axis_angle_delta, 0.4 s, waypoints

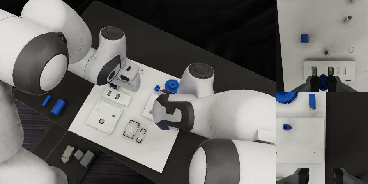R 433 -29 87, -13 0 -99, 11 -99 -1, 32. L 427 253 73, -11 -1 -99, 12 -99 0, 11. Camera 37 -89 1035, 38 23 -89, 52 -86 0

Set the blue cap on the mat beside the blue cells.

right position: 4.8 7.6 -0.8; rotation: -0.17 0.98 -0.07 3.9; gripper: 3.2
left position: -8.4 11.0 -0.1; rotation: -0.34 -0.90 -0.29 0.3; gripper: 0.0
